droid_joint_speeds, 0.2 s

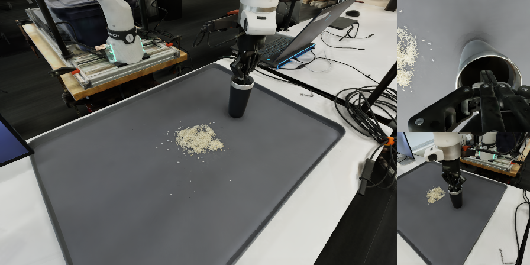R joints 6 23 5 -113 -3 136 10, 603 112 132, -1 -1 -100, -6 100 0, 2. Camera 921 -353 463, -52 46 -72, 65 76 2

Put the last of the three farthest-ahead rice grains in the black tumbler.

[-0.01, 0.01, 0.00, 0.01, 0.01, 0.00, -0.01, 1.00]
